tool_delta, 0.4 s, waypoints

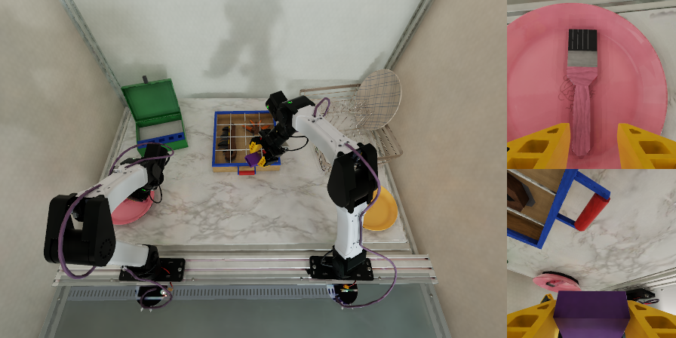R 26 688 449, -55 82 -17, 52 17 -84, 41. L -400 769 365, -65 75 14, 15 -6 99, 31. Camera 854, 2 86 51, 100 -2 0

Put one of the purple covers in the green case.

R469506495499474530459 L466510390460470514508
